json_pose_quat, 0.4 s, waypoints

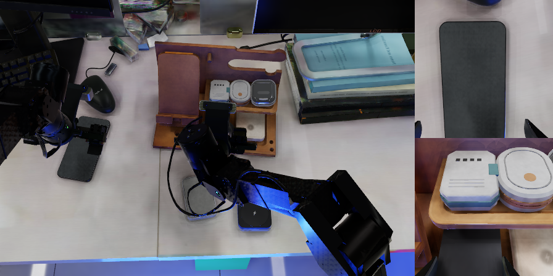R 470 -53 44, 86 -9 -50, -11 -99 1, 54. L 424 247 69, 26 -5 -97, -21 -98 0, 87. Camera -14 -13 854, 49 -2 -87, -3 -100 1
{"right": {"position": [0.470, -0.053, 0.044], "rotation": [0.029, 0.864, -0.044, 0.501], "gripper": 0.054}, "left": {"position": [0.424, 0.247, 0.069], "rotation": [0.012, 0.986, -0.103, 0.131], "gripper": 0.087}}

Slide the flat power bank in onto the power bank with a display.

{"right": {"position": [0.471, -0.049, 0.041], "rotation": [0.019, 0.865, -0.038, 0.501], "gripper": 0.069}, "left": {"rotation": [0.012, 0.986, -0.104, 0.131], "gripper": 0.088}}
